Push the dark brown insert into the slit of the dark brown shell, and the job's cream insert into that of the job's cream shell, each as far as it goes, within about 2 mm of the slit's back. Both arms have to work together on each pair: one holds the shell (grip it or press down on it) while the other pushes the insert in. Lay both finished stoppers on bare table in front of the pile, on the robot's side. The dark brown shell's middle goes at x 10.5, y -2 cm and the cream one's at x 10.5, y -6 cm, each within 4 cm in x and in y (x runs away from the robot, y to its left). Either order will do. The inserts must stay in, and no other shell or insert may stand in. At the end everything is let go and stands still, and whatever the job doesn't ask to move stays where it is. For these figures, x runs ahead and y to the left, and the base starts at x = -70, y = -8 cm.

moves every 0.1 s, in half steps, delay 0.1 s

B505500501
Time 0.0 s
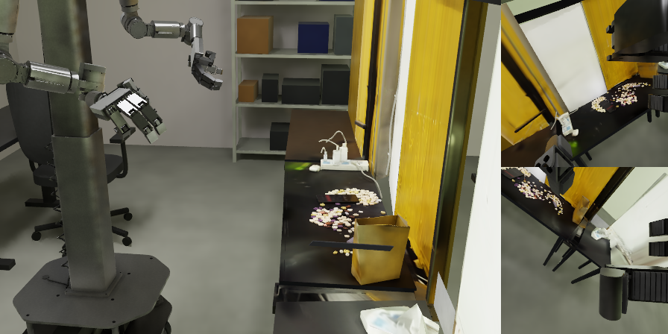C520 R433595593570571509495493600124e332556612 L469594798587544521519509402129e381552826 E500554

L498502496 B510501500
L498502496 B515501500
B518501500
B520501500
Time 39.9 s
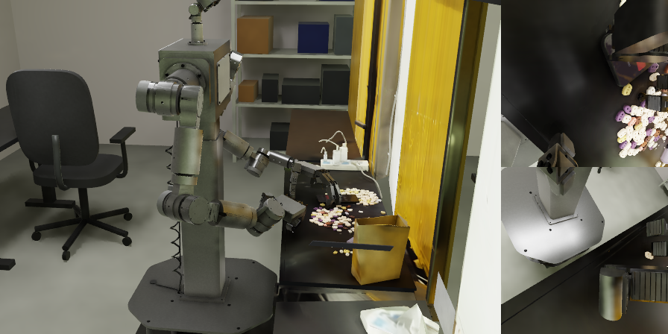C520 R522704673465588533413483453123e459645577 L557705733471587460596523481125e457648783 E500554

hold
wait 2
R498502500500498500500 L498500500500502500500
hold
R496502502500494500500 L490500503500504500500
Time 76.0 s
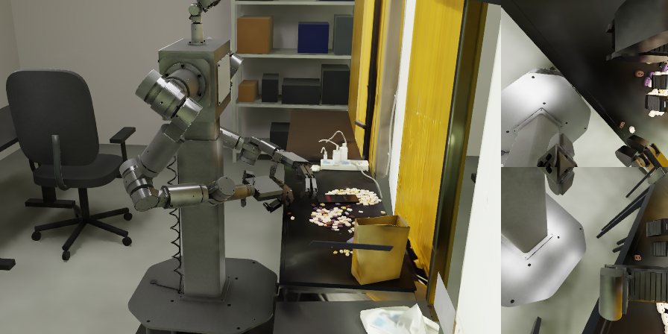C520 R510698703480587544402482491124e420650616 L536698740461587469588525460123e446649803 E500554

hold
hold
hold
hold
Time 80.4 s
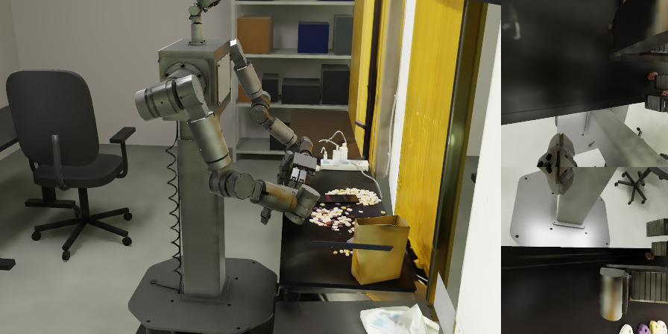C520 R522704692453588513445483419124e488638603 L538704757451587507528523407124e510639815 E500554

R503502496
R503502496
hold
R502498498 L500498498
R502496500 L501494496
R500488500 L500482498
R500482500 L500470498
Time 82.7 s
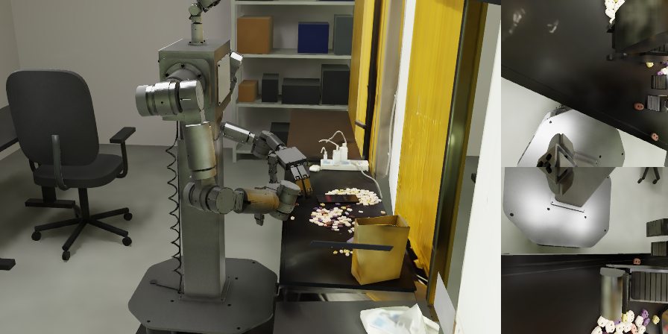C520 R518702693479597514442500418124e475645594 L538701751484599501576513436123e457651819 E500554

hold
R502504500 L501500496
R504510498 L501504494
R504520498 L503510490
R504526499 L504516485
R502522502 L503514490
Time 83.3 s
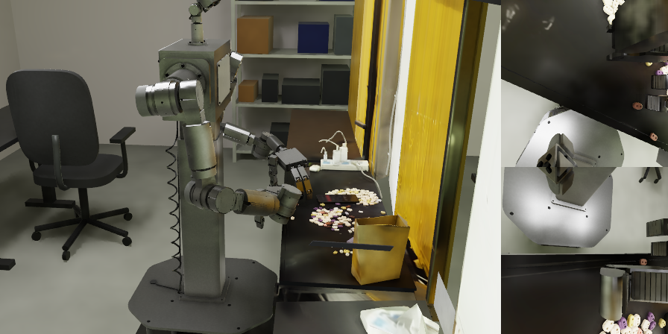C520 R518706692479597514442499418124e475645596 L539702750484599500576513436123e458651818 E500554

R500516502 L502514498
R504508499 L500512500
R508504499 L500508500
R510502499 L500508500
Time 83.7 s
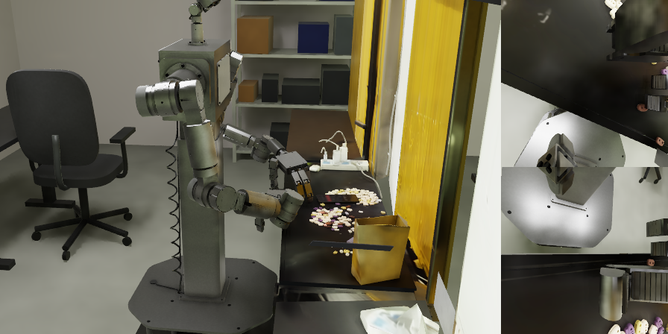C520 R518708693479597515443500418124e476645599 L539705749484599501576513436123e459651816 E500554

R514500498 L500508500
R510500499 L500506500
R506500499 L500506500
hold
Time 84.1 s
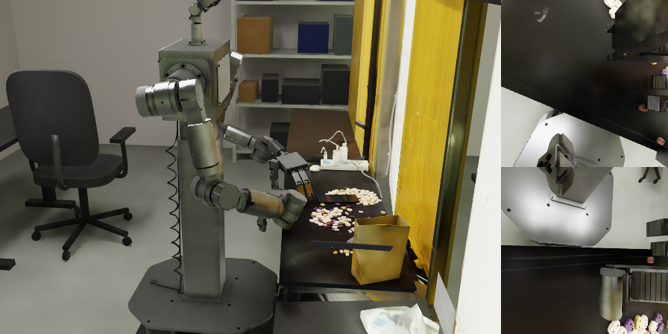C520 R520708693479597515443500418124e478645600 L540706748484599499576512436123e459652815 E500554

hold
hold
hold
L502500498502502500500
L501500494502506500500
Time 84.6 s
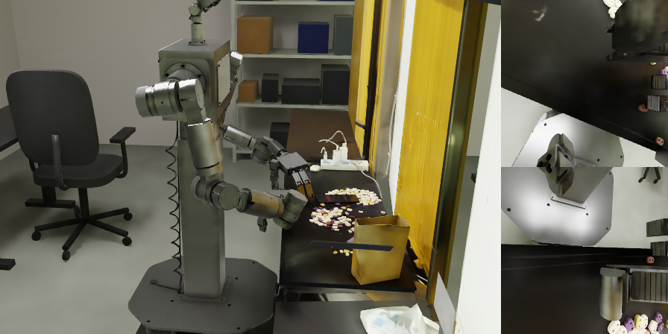C520 R520708693479597515442500418124e478644600 L540706748484599500576512436123e461652815 E500554

L502500488500514500500
L506500483500520500500
L508500481500522500500
L505500477500522500500
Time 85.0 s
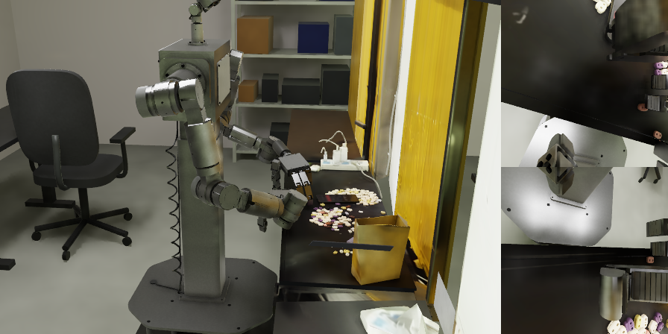C520 R520708693479597515443500418124e478644600 L541706745484599502567512427123e468652816 E500554

L505498477500522500500
L505498477500522500500
L505500477500522500500
L503500477500522500500
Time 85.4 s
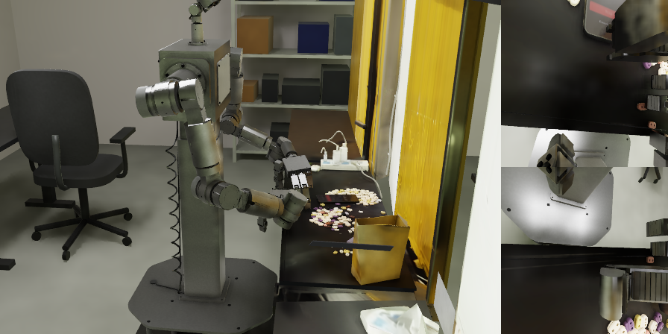C520 R520708693479597515443500418124e478644600 L542706740484599504554512417123e479651814 E500554

L501500480500518500500
L502500484500514500500
L501498490500508500500
L501498494500504500500
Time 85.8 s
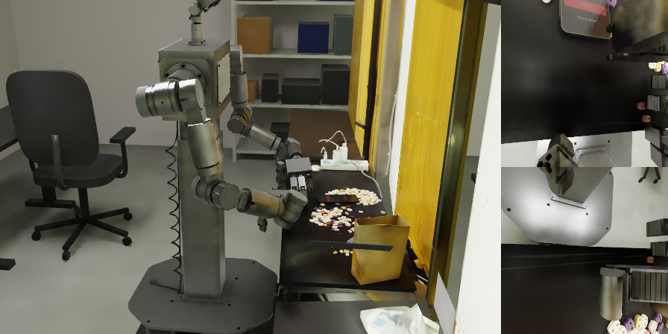C520 R520708693479597515443500418124e478644600 L542706736485599506545512412123e487649812 E500554

hold
hold
hold
hold
